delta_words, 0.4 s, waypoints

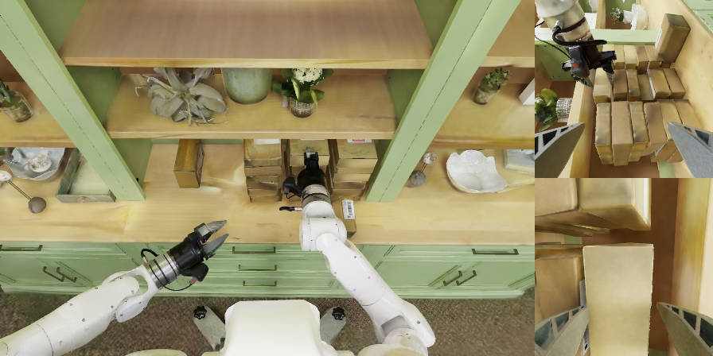R 121 817 599, -2 27 96, -1 -96 27, 60. L -132 865 388, 77 9 63, -7 100 -6, 75. Camera 1085, -1 84 54, 100 1 0

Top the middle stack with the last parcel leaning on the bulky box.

R up 7 near 33 tipaway 0 open 1 L right 0 open 1
